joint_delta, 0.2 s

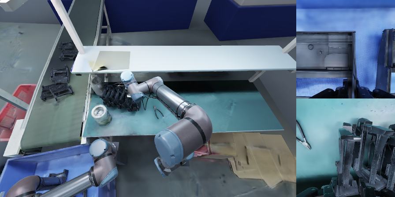R joints 122 -83 105 -125 -103 36, 447 81 211, 31 -8 -95, 10 99 -5, 43. L joints 208 -7 94 -177 -93 107, -364 693 -440, 5 1 -100, -21 98 0, 14. Camera -127 -23 1032, 53 -1 -85, 3 -100 2

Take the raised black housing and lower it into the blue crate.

R501502502496500500499 L500500500500500500531
